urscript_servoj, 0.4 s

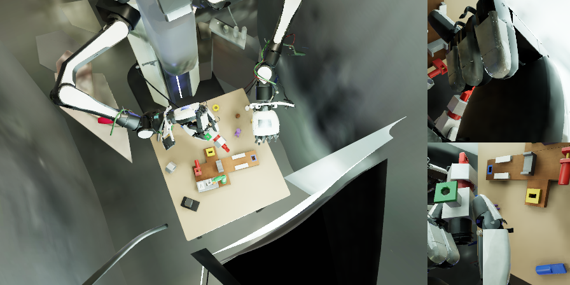R joints -41 -60 49 -33 63 -100, 385 8 181, 25 66 -71, 12 -75 -65, 30, tips 43 101 66, 46 45 72, 22 75 5, 35 74 -9, 46 75 -28. L joints 23 -44 43 85 23 -22, 424 193 99, -13 -44 -89, 95 -30 1, 38, tips 38 -105 73, 39 -41 76, 22 -73 14, 36 -74 -2, 51 -73 -16. Camera 766 -135 1452, -26 10 -96, 37 93 0
servoj([-0.7149, -1.0408, 0.8602, -0.5782, 1.0977, -1.7514]) # right
rq_move(173) # right
set_thumb([0.043, 0.101, 0.066]) # right
set_index([0.046, 0.045, 0.072]) # right
set_middle([0.022, 0.075, 0.005]) # right
set_ring([0.035, 0.074, -0.009]) # right
set_little([0.046, 0.075, -0.028]) # right
servoj([0.4100, -0.7680, 0.7583, 1.4921, 0.4031, -0.3800]) # left
rq_move(153) # left
set_thumb([0.038, -0.105, 0.073]) # left
set_index([0.039, -0.041, 0.076]) # left
set_middle([0.022, -0.073, 0.014]) # left
set_ring([0.036, -0.074, -0.002]) # left
set_little([0.051, -0.073, -0.016]) # left

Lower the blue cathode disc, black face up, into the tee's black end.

servoj([-0.7258, -1.0291, 0.7234, -0.2474, 1.0215, -1.8601]) # right
rq_move(214) # right
servoj([0.4113, -0.7710, 0.7583, 1.4921, 0.4084, -0.3805]) # left
rq_move(162) # left
